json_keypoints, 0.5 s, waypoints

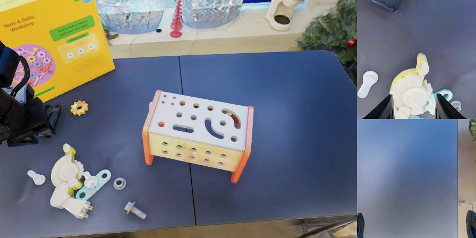R 276 -441 321, 51 0 -86, 1 -100 1, 98. L 338 348 132, 12 -11 -99, 32 -94 14, 40. Camera 15 71 631, 55 -8 -83, -12 -99 1
{"right": {"points": [215.2, -440.9, 424.4, 275.6, -382.3, 320.5, 276.6, -500.5, 321.6]}, "left": {"points": [323.8, 361.0, 250.6, 347.6, 320.4, 136.3, 328.4, 376.3, 128.0]}}

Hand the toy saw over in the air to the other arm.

{"left": {"points": [337.8, 338.2, 190.6, 355.7, 299.6, 74.5, 334.5, 355.1, 68.2]}}
